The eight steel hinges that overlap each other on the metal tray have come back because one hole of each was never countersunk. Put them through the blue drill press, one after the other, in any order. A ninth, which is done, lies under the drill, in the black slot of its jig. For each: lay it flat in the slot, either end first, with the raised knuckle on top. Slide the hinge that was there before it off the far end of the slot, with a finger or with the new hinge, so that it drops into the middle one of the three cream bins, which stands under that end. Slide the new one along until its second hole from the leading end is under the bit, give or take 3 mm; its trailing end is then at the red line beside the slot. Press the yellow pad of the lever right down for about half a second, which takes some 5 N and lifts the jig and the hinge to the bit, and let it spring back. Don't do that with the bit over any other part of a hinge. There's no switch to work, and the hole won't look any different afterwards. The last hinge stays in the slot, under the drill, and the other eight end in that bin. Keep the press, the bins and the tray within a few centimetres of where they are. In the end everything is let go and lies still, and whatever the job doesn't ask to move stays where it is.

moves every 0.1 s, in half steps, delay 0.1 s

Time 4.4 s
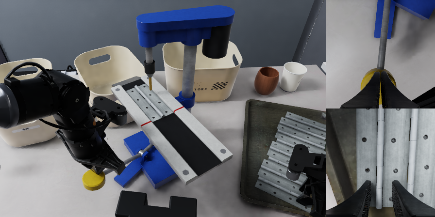C543 R582648333481597517552496585026 L466622334507599510583500444000

R498502496
R498502496
R498502496
R498502496
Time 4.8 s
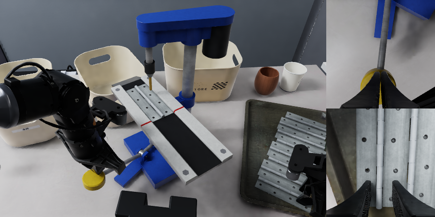C543 R582648333482597517553495585026 L466622334507599510583500445000

R498502496
hold
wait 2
R498500496500500500485
R496502496500500500485
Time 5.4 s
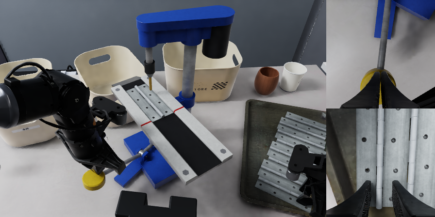C543 R582648334483597518553494585018 L466622334507599510583500445000

R496500496500500502482
R496500496498500502487
R498484498498498502493
R498466498500496502493
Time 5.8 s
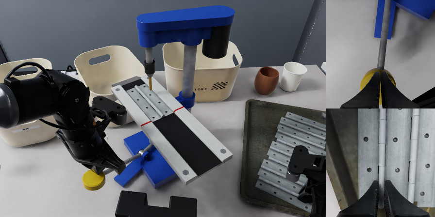C543 R582648333482597517553495585007 L466622334507599510583500445000

R494426499500502504493
R493390507502508504493
R477360510499518506493
R466340515502524504493
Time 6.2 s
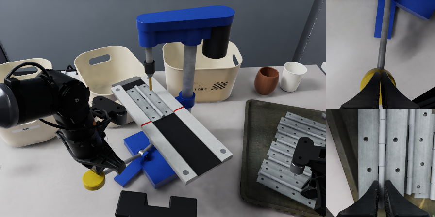C543 R580635331481597516556497583007 L466622334507599510583500445000

R442338521502526504493
R423342523504528504493
R399360523507528511493
R381372525513530515493
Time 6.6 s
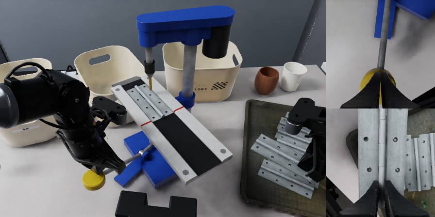C543 R568612334481596518566499575007 L466622334507599510583500445000

R364398519511530511493
R352414516508532505493
R347438506504532502493
R343458499502534502493
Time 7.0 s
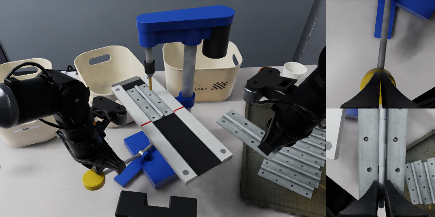C543 R544600336481596522576500565007 L466622334507599510583500445000

R359476487504530504493
R373484480508526505493
R405486483509516507493
R427484489509510509493
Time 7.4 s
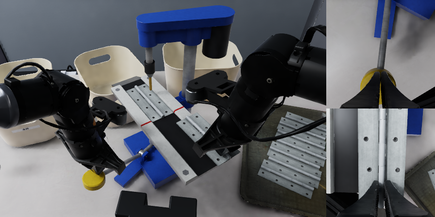C543 R524602330487597522584499554007 L466622334507599510583500445000

R454480502509504509493
R471476509509502509493
R481472514509500509493
R483472514509500509493
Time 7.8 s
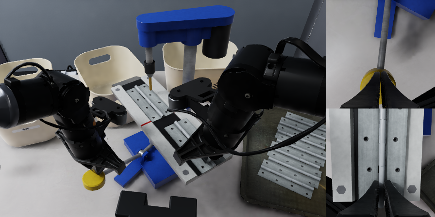C543 R520603329488597523585498553007 L466622334507599510583500445000

R483472514507500509493
R483472512507500509493
R487478511507500507493
R493486505
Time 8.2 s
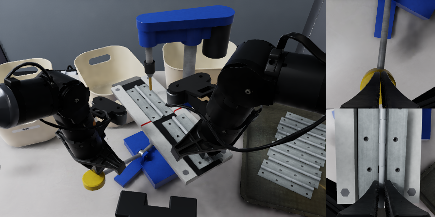C543 R518600330485595526585499552007 L466622334507599510583500445000

R498492504
R498496500
hold
hold
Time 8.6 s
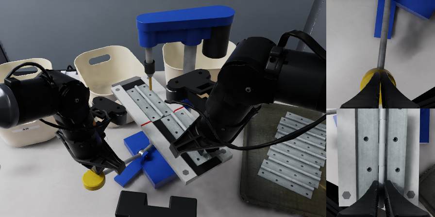C543 R518599331484595527585499552007 L466622334507599510583500445000

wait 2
R500514500496498498493
R498528498492496495493
R498538498489496493493
R498548496487496491493
R503542494492498495493
R503532494498500500493
